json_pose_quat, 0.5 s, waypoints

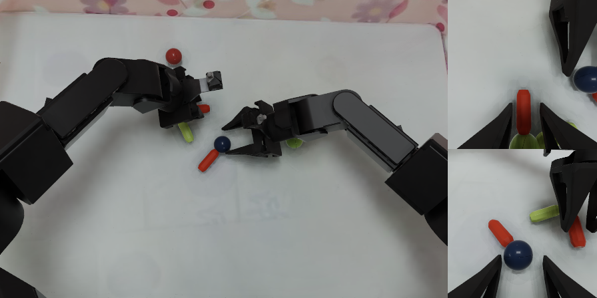R 400 16 27, -6 84 -54, 100 8 1, 47. L 470 76 30, 4 -53 -85, -100 -8 1, 32. Camera 201 100 790, 23 -9 -97, -8 -99 7
{"right": {"position": [0.400, 0.016, 0.027], "rotation": [0.349, -0.593, -0.646, -0.331], "gripper": 0.047}, "left": {"position": [0.470, 0.076, 0.030], "rotation": [0.191, 0.707, -0.650, 0.201], "gripper": 0.032}}

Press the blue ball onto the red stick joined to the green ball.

{"right": {"position": [0.395, 0.024, 0.019], "rotation": [0.350, -0.593, -0.648, -0.325], "gripper": 0.048}, "left": {"position": [0.471, 0.072, 0.020], "rotation": [0.187, 0.707, -0.651, 0.204]}}
